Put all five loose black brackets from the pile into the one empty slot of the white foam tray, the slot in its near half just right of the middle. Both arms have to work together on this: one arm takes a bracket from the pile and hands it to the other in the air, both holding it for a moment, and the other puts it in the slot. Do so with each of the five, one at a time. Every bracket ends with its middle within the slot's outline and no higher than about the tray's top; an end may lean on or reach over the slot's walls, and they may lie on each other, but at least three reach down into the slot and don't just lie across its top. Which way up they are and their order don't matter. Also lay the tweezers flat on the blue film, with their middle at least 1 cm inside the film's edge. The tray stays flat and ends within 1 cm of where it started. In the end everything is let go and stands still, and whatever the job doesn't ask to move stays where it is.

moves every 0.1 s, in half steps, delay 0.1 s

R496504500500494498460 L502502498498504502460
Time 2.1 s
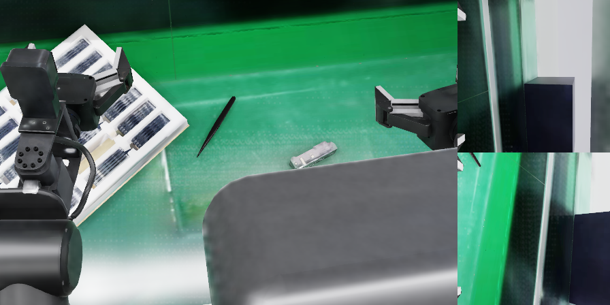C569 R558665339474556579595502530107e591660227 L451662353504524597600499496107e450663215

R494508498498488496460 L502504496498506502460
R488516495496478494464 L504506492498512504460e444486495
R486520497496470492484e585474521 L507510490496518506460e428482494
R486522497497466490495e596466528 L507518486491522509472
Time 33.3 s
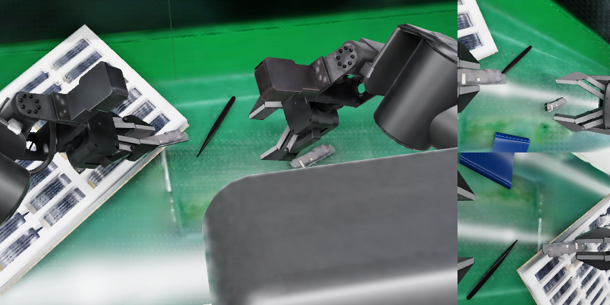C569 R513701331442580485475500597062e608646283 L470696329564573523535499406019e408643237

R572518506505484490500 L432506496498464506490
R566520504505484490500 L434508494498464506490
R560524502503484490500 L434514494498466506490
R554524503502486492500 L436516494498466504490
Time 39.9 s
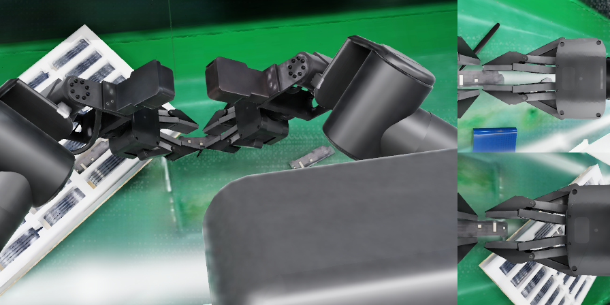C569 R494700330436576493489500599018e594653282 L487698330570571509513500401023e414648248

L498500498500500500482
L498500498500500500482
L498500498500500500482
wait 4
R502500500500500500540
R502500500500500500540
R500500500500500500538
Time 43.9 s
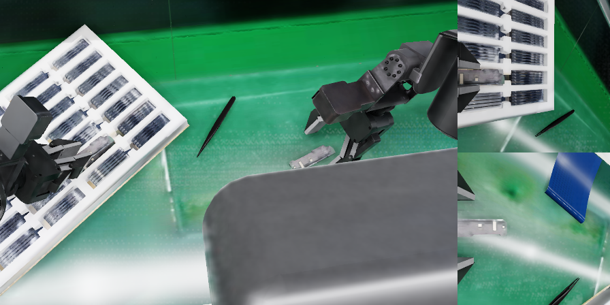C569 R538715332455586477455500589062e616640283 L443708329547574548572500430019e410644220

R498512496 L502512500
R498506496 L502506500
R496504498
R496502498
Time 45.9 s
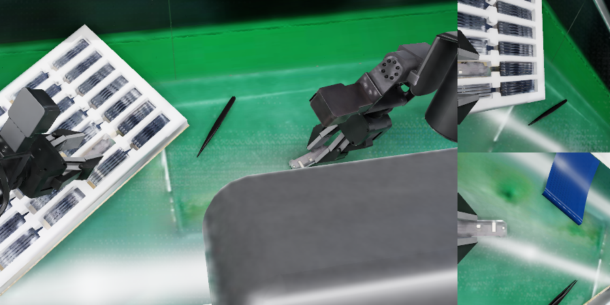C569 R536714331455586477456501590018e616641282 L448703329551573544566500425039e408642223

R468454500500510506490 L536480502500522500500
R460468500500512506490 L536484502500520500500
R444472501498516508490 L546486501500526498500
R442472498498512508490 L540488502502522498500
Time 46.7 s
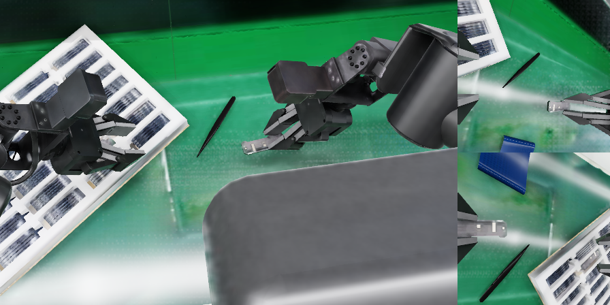C569 R517702331443581485474500597018e609645282 L466697329565572524535500406039e407642235

R446494501498516506490 L552498501500528498500
R432490496497514510490 L558498504502530498500
R444494497498512508490 L548500505500524500500
R468496498500506504490 L530500504500514500500
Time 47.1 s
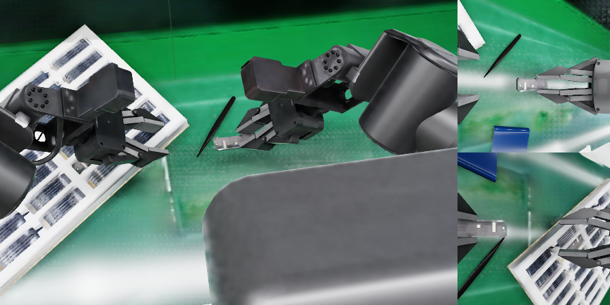C569 R506701331438578490483500599018e603649282 L476696329569571512518500402039e409644242

R474496498500506502490 L524502503500506498500
R474498498500506502490 L524504501
R470496496500504504490 L524504499500504500500
R478498499 L518502501
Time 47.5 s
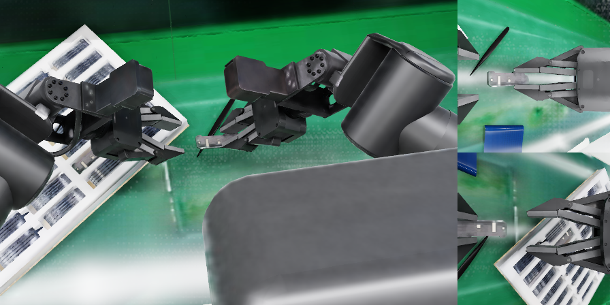C569 R500700331436577492488500599018e598651281 L482697330570571509513500401039e412646246

R482500499 L516502501
R484498499 L514504499
R488498501 L512504499
R486498501 L512504501
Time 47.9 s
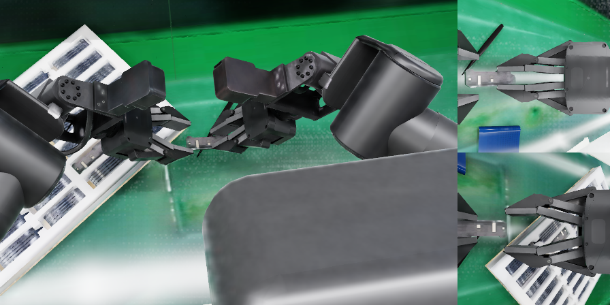C569 R496700330436576492488500599018e596652282 L485697330570571508512500401039e413647247

R486498501 L512504503
R490496499 L508502500
R496498502
hold
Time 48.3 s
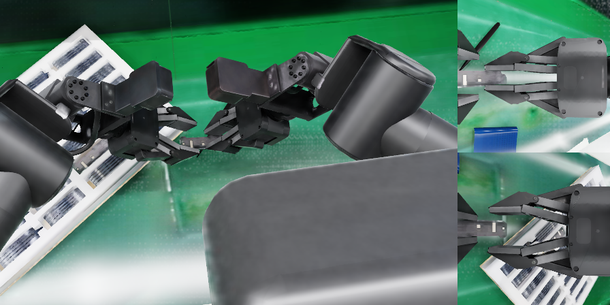C569 R495700330436576492488500599018e594652282 L487698330570571508512500401039e414648248

hold
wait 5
L502500500500500500461
L502500500500498500461
L502500500500498500472
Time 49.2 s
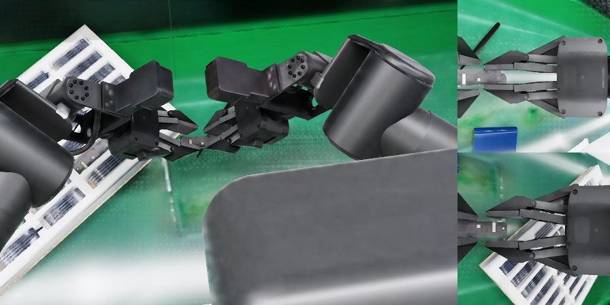C569 R494700330436576493489500599018e594652282 L487698330570571509512500401023e414648248

L502500500500500500482
L502500500500500500482
L502500500500500500482
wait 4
R500500500500500500540
R500500500500500500540
R500500500500500500538
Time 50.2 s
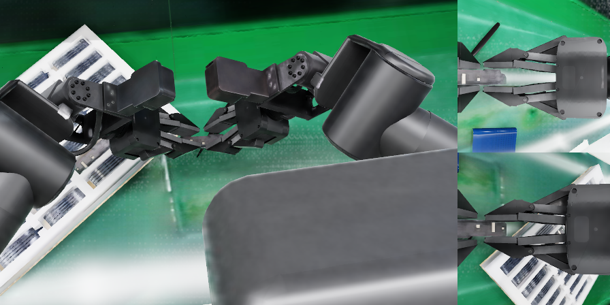C569 R494700330436577493489500599034e594652282 L487698330570571509513500401019e415648248

R500500500500500500519
R500500500500500500506
hold
hold
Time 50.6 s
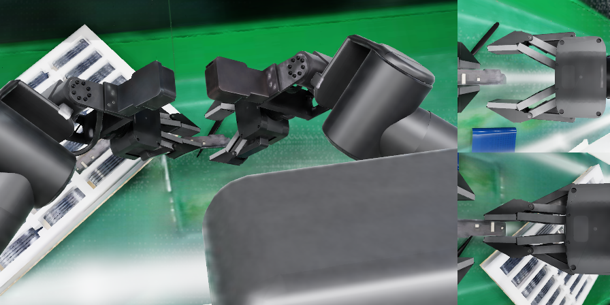C569 R494700330436577493489500599062e594652282 L487698330570571509512500401019e414648248

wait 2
R512500503 L490496499
R526500506 L480494499
R532504508504490492500 L466492498500496498490
R527506510507480486500 L458492495500490498490
R521506517511474483500 L448496495500480500490
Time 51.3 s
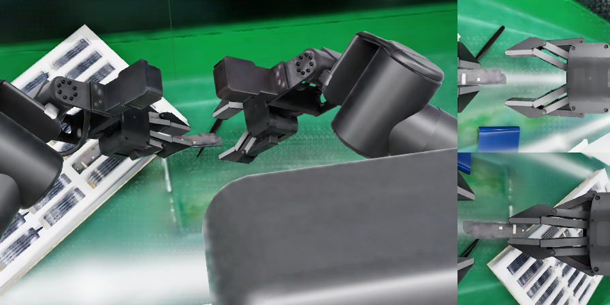C569 R498700331438578491483499599062e596651284 L483697330570571510514500401019e412646246

R523510523513474481500 L444498495500474500490
R516514525513474479500 L442502492500472498490
R512516527513472479500 L442504492500470498490
R502514526513472481500 L442508490498470500490
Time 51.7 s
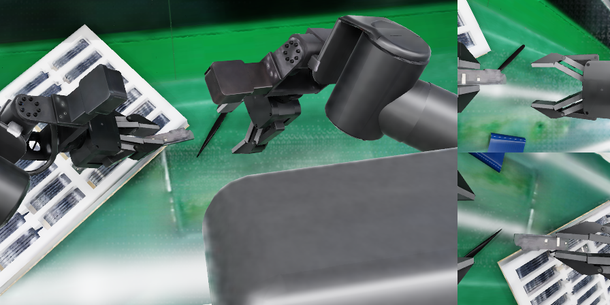C569 R501702335452587487464494593062e595645292 L472696330568570524533501405019e408644237

R498514526513472481500 L444510491500472500490
R495516524513472481500 L442512492500472498490
R495516522513472481500 L442514492498470498490
R495516520513472479500 L444514495500470500490
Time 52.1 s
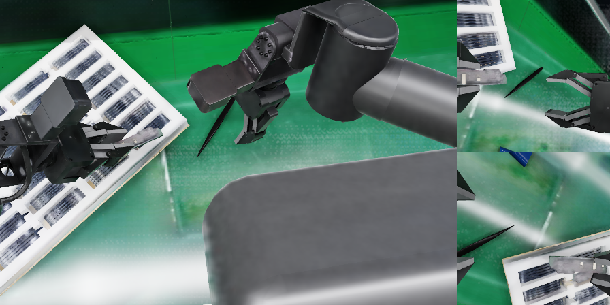C569 R501705340466593487445492583062e589640300 L460698329562569537552500414019e407642227

R495518520513472479500 L448516493500472498490
R493520520513472481500 L452520491500474498490
R495520518511472481500 L454522493500476498490
R495522516511472479500 L462522494500484498490
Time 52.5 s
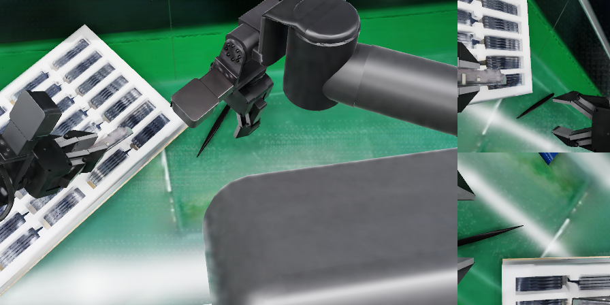C569 R499709343482598491428493569062e581636305 L450701329554568549567500426019e409642220

R495522516513472481500 L466524496498490500490
R497514510509484489500 L480516499
R499514510507486488500 L486514499
R499520510509480485500 L488516499
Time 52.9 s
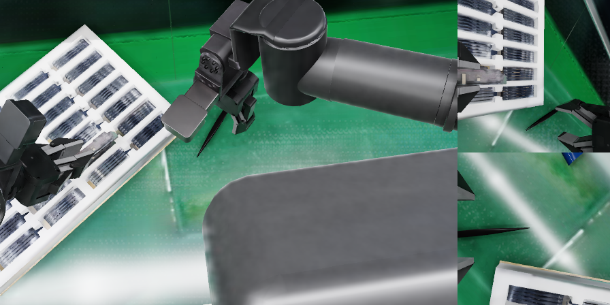C569 R498712346494600496418497557062e574633308 L445704328551569552572500430019e410643218

R500514506507484488500 L490516497
R502512504502494494500 L498512498
R504514506 L500510500
R500516504 L500512498
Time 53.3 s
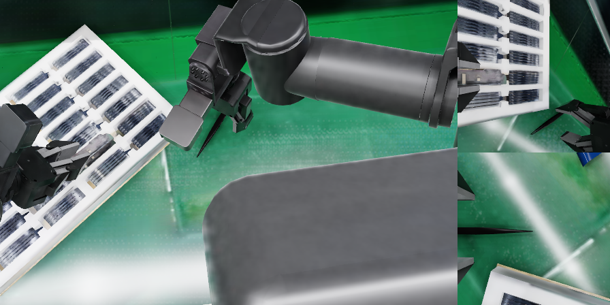C569 R497715347500600499413500549062e569632309 L443707328550569552572500431019e410643218

R500516502 L500510498
R500516500 L502510498
R500516498 L502510500
R502512498 L502508500
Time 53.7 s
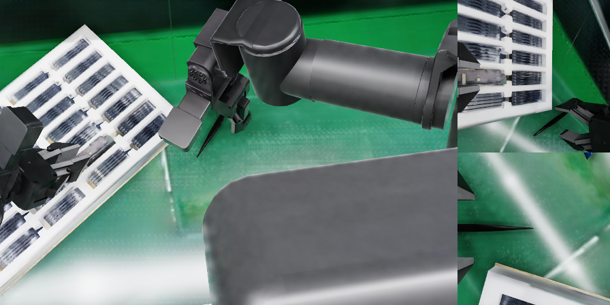C569 R497717347500600499413500549062e567633308 L442709328550569552572500431019e411644218

R504508498 L502504498
R502504500
R502504500
hold
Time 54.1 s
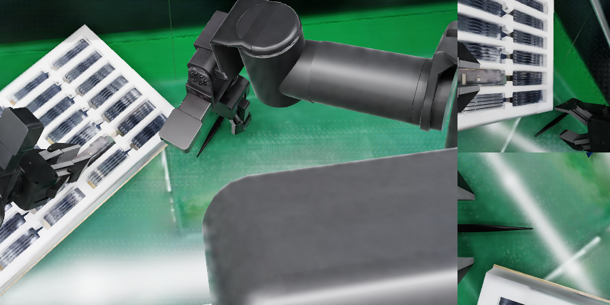C569 R497718347500600499413500549062e567633308 L442709328550569552572500431019e411644218

hold
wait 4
R500500500500500500460 L500500500500500500522
R502500500500500500460 L500500500500500500522
R502500500500500500460 L500500500500500500518
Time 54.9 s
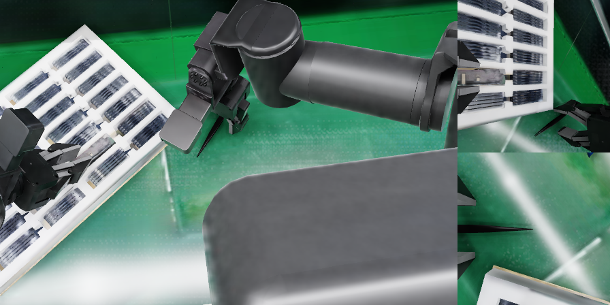C569 R497719347500600499413501549041e567633308 L443710328551569552572500430027e411644218

R502500500500500500469 L500500500500500500506
R502500502500502500481 L500486500
R502500502500502500495 L500472500
R502500502500500500495 L494448500
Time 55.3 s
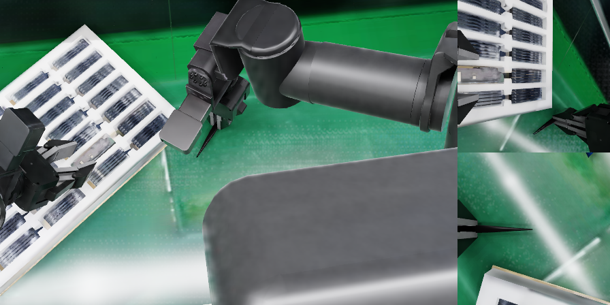C569 R497719347500600499413501549007e567633308 L443708328551569552572499430039e411643218

R502500502500500500495 L490432497
L492450500
R502484498 L492460498
R502466496 L491458491
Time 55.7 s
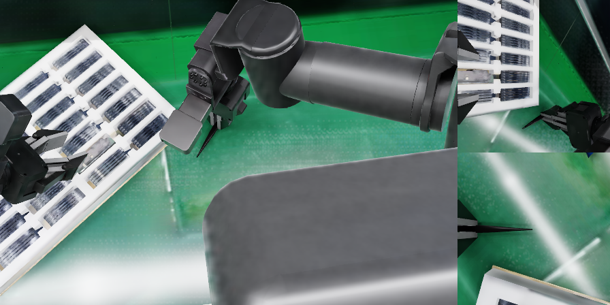C569 R497718347500600499413501549007e568633308 L442698327551569552572499430039e408640216

R503452478502502500495 L488462495
R506444460 L490476497
R509450454 L492484498
R511464447498502502495 L494490500
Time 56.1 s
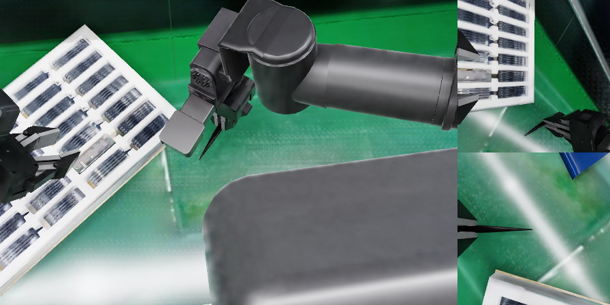C569 R499709342501600500414501551007e575633308 L441692326551569552572500430039e407638214

R514472437 L496496500
R515476427500502502495
R509484450
R511494449498500500495e520498497
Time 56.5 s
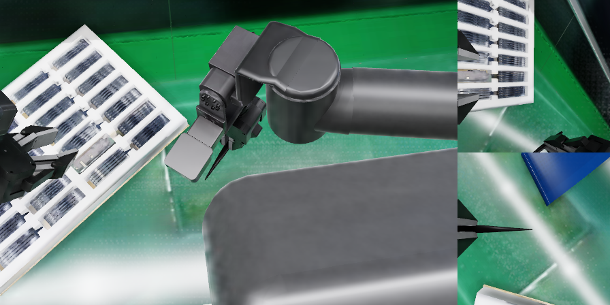C569 R502703331500600500415500553007e583634307 L441691326551569552572500430039e406638214

R516494439498504500495e522498497
R517494427
R519500427500502500495
R519506423
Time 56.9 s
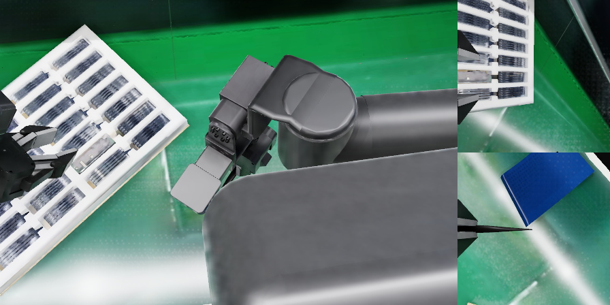C569 R505702319499600500417500555007e587635305 L441691326551569552572500430039e406638214

R516508435498502498495
R516514437
R516520433498502500495e509508491
R513516447e504500498
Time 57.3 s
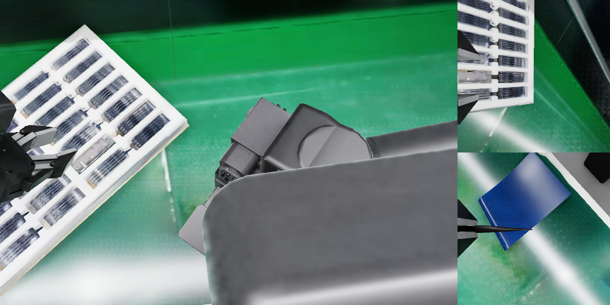C569 R509704307500600500418500557007e590638302 L441691326551569552572500430039e406638214

R511518459
R510524463502502500495
R510522465
R506522470
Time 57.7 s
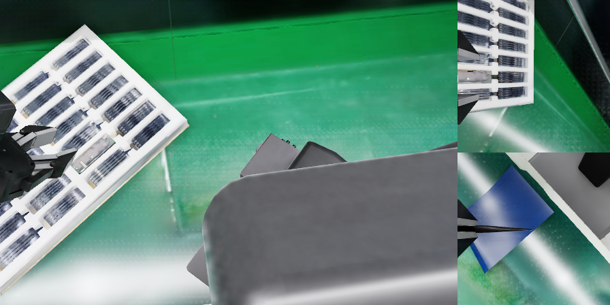C569 R511708298500600500419500558007e591640300 L441691326551569552572500430039e406638214

R505522478
R505524476
R505522484
R503520490
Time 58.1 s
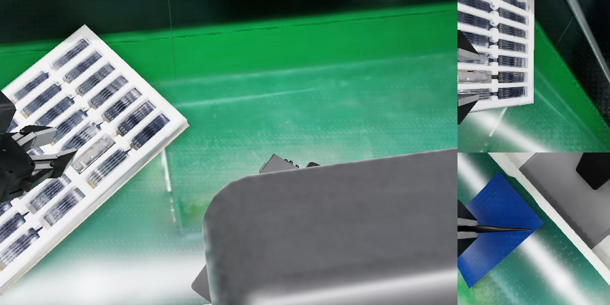C569 R512713294500600500419500558007e591642298 L441691326551569552572500430039e406638214

R500516492e496500502
R500514494e496500502
R498512498
R498514496
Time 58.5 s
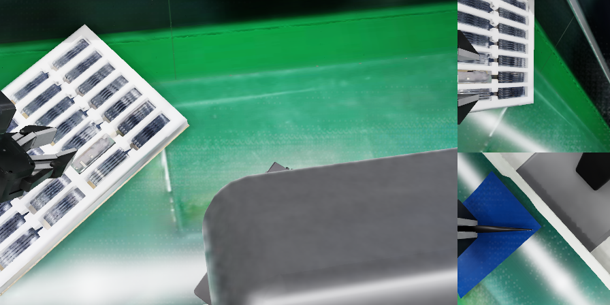C569 R513716294500600500419500559007e591642298 L441691326551569552572500430039e406638214

R496512494
R496506494
R496500496
R496500496
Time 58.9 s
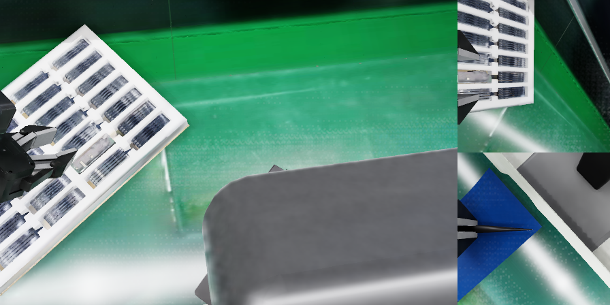C569 R513718293500600500419500559007e591643297 L441691326551569552572500430039e406638214

R496500496
R496500496
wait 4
R500500500500500500540
R500500500500500500540
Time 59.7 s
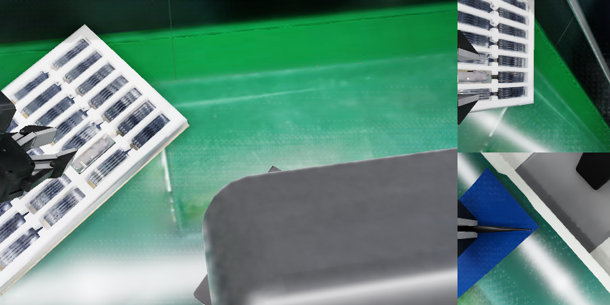C569 R512718293500600500419500558011e591643297 L441691326551569552572500430039e406638214

R500500500500500500531
R500500500500500500511
hold
hold
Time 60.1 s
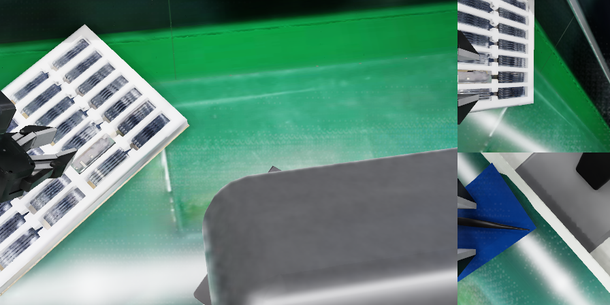C569 R512718293500600500419500558044e591643297 L441691326551569552572500430039e406638214

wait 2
R500484500
R500470502
R502438508
R505414514
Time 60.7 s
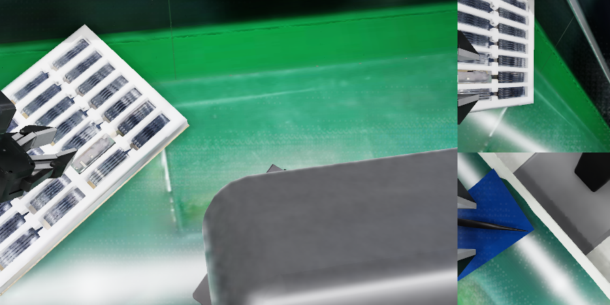C569 R512714292500600499418501558044e591641298 L441691326551569552572500430039e406638214

R507412522
R508420527
R509442525e506454534
R507460520e502456532
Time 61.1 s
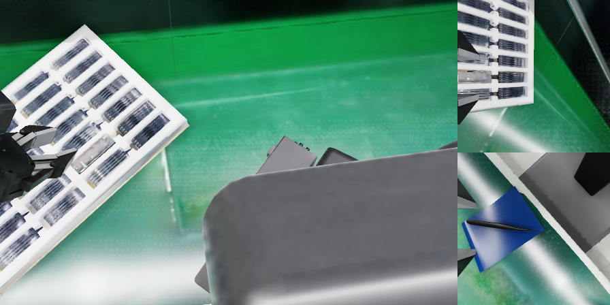C569 R514698295500600499418501558044e592635303 L441691326551569552572500430039e406638214

R505478516
R504492508
R504500502
R504500502
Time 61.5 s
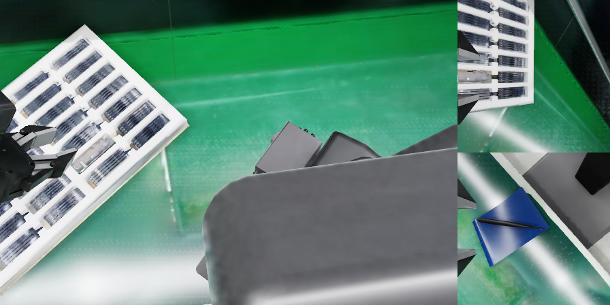C569 R514694297500600500418500558044e592631307 L441691326551569552572500430039e406638214

R502498504
hold
hold
hold
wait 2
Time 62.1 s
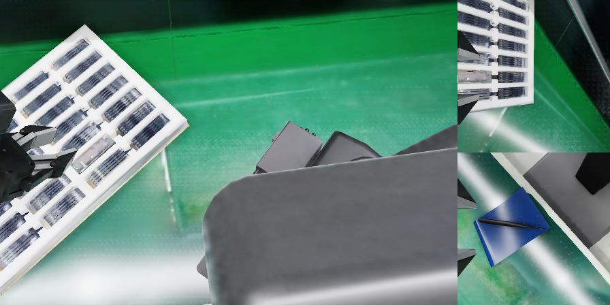C569 R514694297500600500419500558044e592630307 L441691326551569552572500430039e406638214

hold
hold
hold
hold
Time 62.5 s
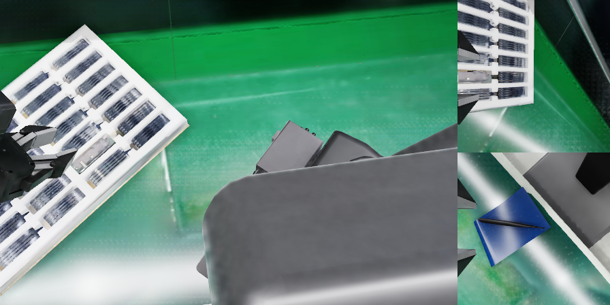C569 R514694297500600500419500558044e592630307 L441691326551569552572500430039e406638214

hold
hold
hold
hold
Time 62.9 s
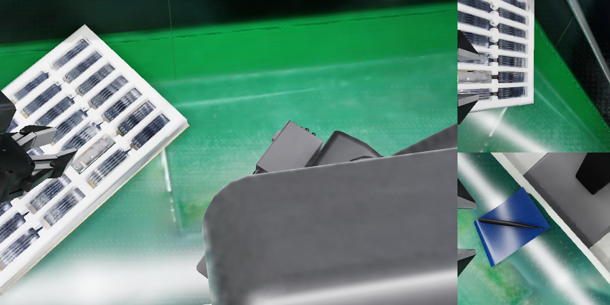C569 R514694297500600500419500558044e592630307 L441691326551569552572500430039e406638214

done
